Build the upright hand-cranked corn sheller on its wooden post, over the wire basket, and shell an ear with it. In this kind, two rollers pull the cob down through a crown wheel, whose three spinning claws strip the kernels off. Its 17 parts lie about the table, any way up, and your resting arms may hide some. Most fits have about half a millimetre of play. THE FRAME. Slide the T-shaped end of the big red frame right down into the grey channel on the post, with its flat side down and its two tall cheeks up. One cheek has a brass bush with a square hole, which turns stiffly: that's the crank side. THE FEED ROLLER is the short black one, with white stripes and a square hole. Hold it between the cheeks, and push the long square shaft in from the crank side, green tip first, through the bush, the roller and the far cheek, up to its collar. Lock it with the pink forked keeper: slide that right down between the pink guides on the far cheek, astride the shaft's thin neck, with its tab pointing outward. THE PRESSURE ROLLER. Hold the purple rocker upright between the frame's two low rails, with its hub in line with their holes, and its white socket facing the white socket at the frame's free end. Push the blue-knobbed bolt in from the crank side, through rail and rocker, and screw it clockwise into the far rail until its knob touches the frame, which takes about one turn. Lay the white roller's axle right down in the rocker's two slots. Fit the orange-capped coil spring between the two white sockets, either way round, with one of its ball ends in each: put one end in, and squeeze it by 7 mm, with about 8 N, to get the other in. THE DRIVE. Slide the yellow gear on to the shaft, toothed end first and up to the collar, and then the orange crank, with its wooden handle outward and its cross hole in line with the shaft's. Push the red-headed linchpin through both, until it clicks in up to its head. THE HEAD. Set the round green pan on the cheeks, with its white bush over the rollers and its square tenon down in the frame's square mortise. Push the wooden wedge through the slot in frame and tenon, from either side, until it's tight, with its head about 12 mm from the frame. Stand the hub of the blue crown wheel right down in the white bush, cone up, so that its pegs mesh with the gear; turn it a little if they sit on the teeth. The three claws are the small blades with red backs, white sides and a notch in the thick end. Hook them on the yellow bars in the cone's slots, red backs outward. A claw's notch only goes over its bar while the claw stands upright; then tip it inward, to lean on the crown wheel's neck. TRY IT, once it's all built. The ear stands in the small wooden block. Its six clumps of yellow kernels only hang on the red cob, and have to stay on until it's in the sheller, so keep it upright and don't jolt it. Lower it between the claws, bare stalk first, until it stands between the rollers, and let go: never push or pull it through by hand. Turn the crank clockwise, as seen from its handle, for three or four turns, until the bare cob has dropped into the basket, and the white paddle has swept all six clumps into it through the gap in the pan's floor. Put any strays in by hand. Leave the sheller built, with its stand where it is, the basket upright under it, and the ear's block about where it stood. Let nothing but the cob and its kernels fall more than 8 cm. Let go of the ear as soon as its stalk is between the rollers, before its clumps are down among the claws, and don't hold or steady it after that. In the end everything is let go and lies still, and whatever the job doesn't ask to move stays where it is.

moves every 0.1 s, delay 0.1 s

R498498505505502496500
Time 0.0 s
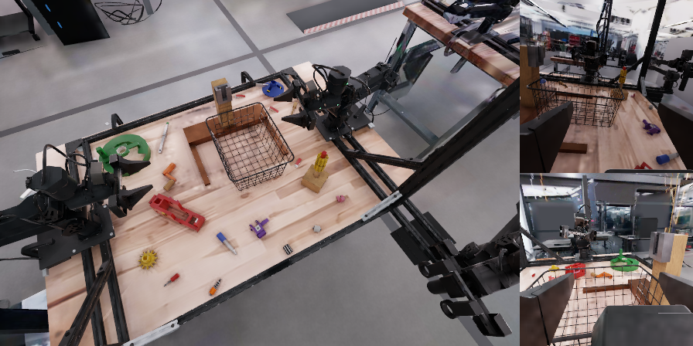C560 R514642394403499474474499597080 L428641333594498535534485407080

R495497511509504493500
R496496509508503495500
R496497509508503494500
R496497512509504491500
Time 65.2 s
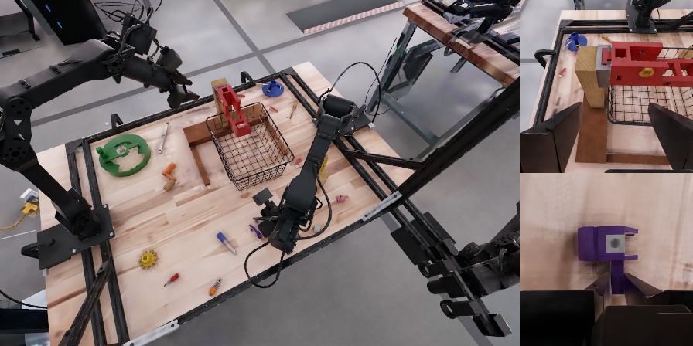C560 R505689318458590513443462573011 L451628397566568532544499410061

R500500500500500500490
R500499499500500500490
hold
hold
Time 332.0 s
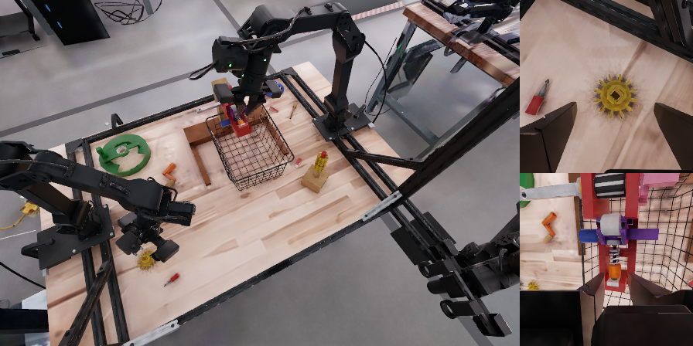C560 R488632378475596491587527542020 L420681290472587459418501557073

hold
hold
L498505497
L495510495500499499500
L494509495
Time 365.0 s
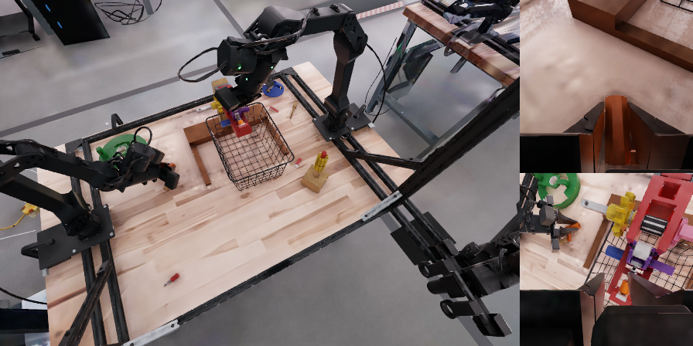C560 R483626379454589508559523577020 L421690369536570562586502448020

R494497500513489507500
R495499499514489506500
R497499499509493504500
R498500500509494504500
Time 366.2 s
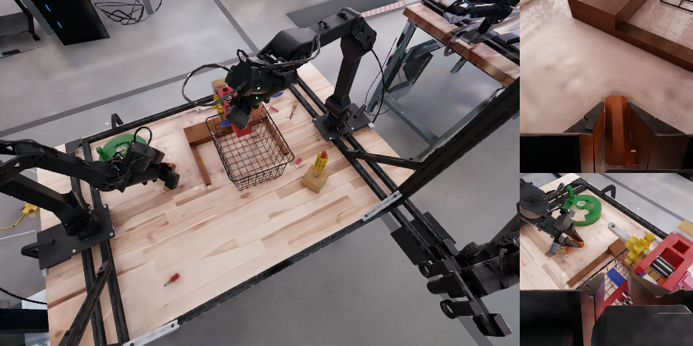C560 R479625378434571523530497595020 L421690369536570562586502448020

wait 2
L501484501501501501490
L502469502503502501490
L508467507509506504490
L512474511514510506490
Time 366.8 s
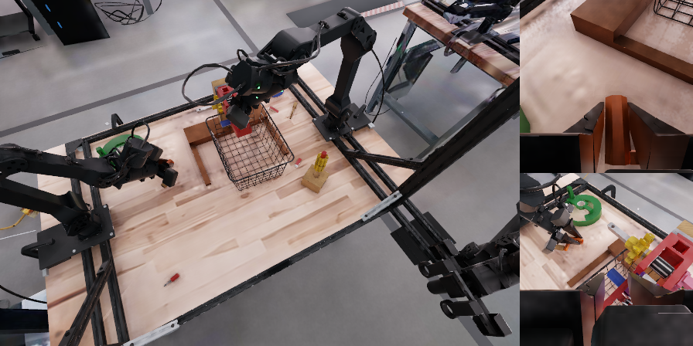C560 R479625378434571523530497595020 L421685369535570562585504447020

L514476513516511508490
L513478512516510508490
L513478511516510508490
L513478510516510509490
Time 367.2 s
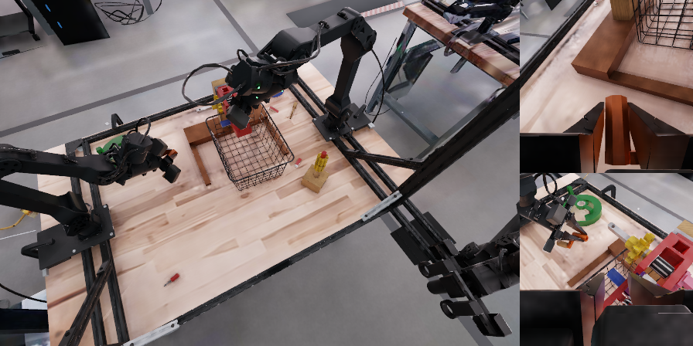C560 R479625378434571523530497595020 L426675373539560570575523438020

L513476510517509509490
L513477509517508509490
L512477509517507510490
L512475509517507510490
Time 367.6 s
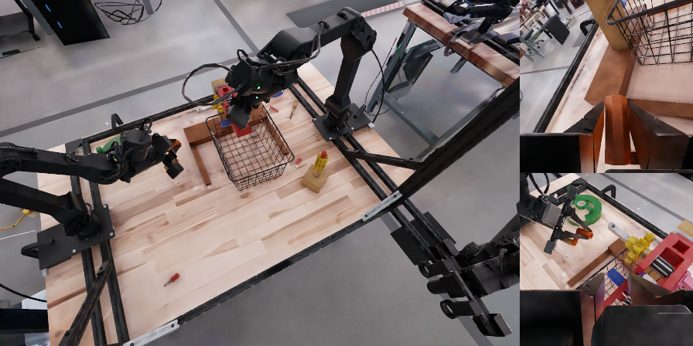C560 R479625378434571523530497595020 L431665378542547578561549438020

L512476507516506510490
L511477507516506510490
L510477506517505511490
L510479506517504512490
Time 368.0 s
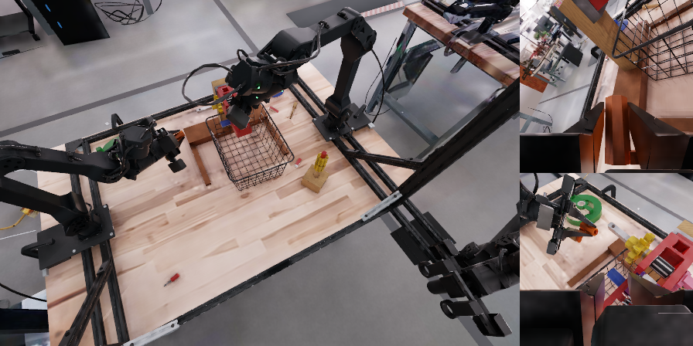C560 R479625378434571523530497595020 L436656381543535583547570446020

L510479505517503511490
L510479504517502511490
L509481503517502511490
L509483503517501512490
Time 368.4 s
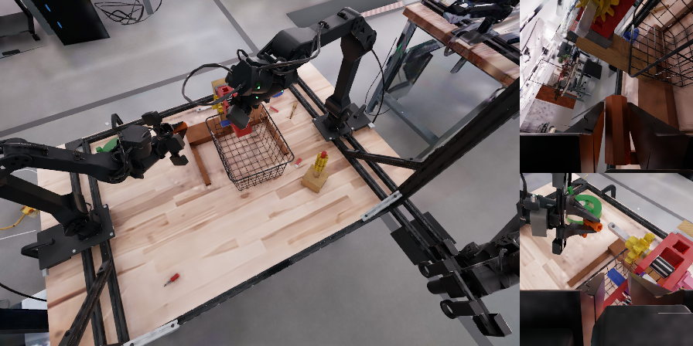C560 R479625378434571523530497595020 L440648383543522588532587463020

L507484502517500512490
L507485501517499512490
L506484500517498512490
L505485500516497513490
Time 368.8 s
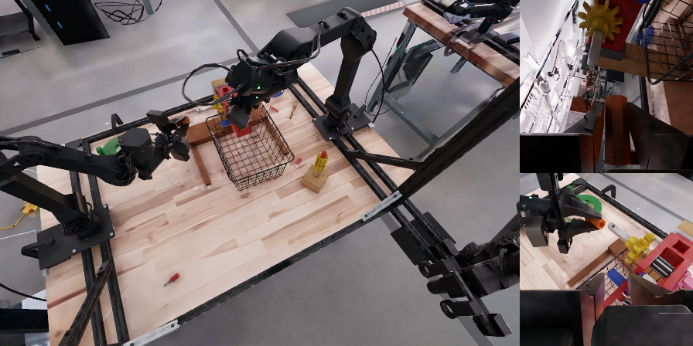C560 R479625378434571523530497595020 L443642384541507591516598485020

L505484498515497513490
L504486498515496513490
L504491500510497509490
L505496501505498504490
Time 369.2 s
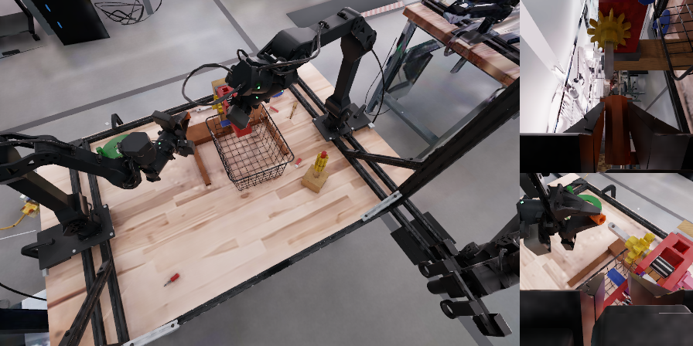C560 R479625378434571523530497595020 L445637383538496593500600504020

L506497502
L505498502502499501490
L505498501502499502490
L505497501502500502490
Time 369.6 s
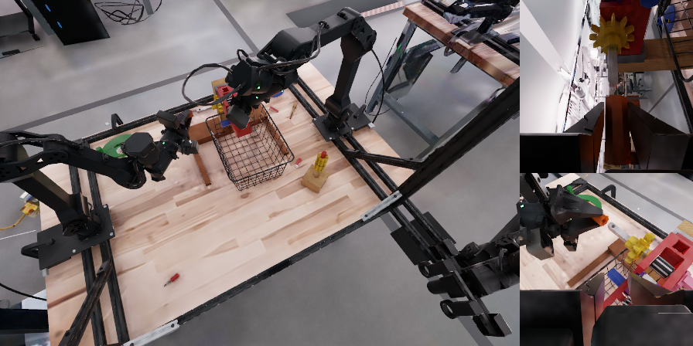C560 R479625378434571523530497595020 L447636384536493593495599510020

L504497501
L503499501
hold
hold
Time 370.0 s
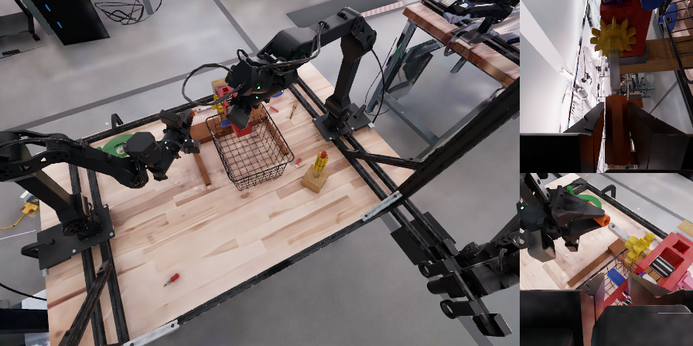C560 R479625378434571523530497595020 L448635384536492593493599511020

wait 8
L502500501
L503502502499501499490
L505501501
L504500501499502499490
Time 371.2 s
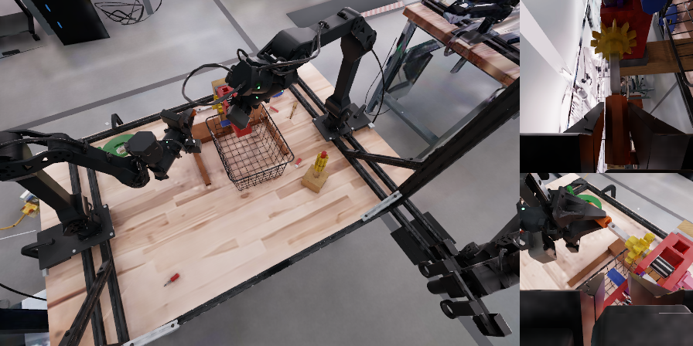C560 R479625378434571523530497595020 L449635385537492593494599511020

L502500500
hold
hold
hold
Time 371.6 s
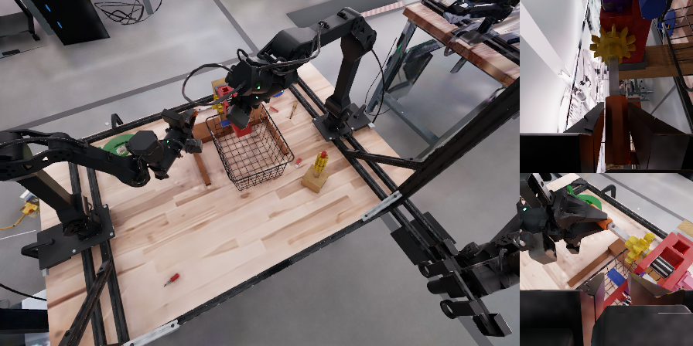C560 R479625378434571523530497595020 L450635385538493592495599510020

hold
hold
L500499501
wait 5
L500500499502499500490
L501501498503499501490
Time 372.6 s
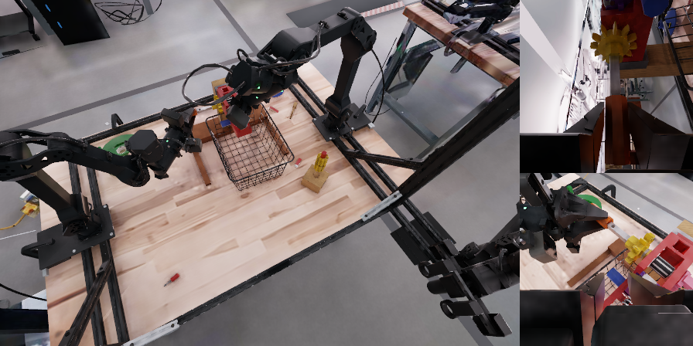C560 R479625378434571523530497595020 L450635385538492592495599510020

hold
hold
hold
hold
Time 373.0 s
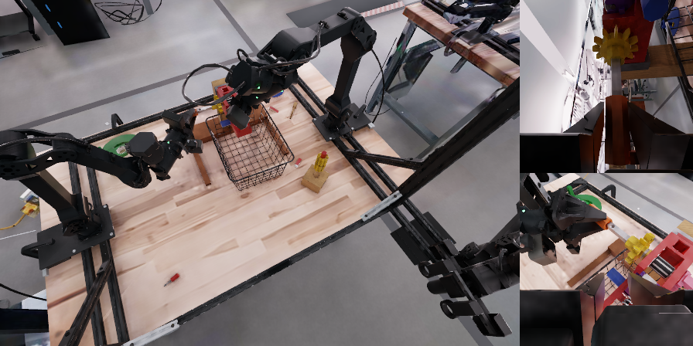C560 R479625378434571523530497595020 L450635385538490592494599513020

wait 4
L502500502
L504499502
L504499502499500500490
L502500502
hold
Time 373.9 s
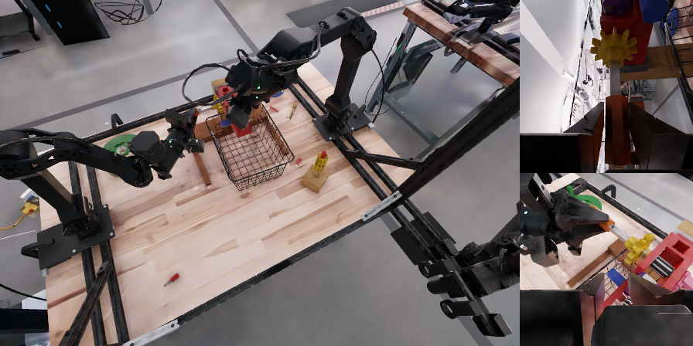C560 R479625378434571523530497595020 L451635385538491592494599512020

hold
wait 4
L505500502
L511500504
L514500505
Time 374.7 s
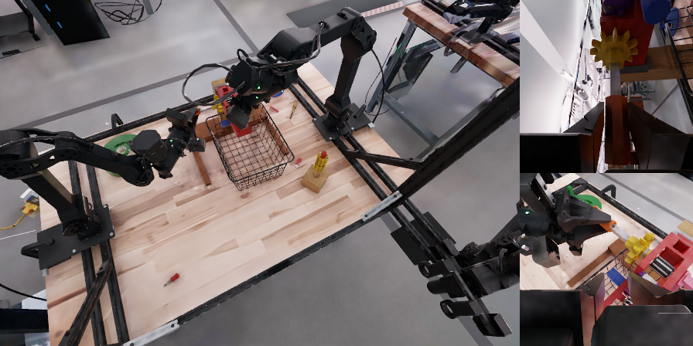C560 R479625378434571523530497595020 L452635386537492592494599512020

L513500505
L509500504
L507500503499500499490
L507501503
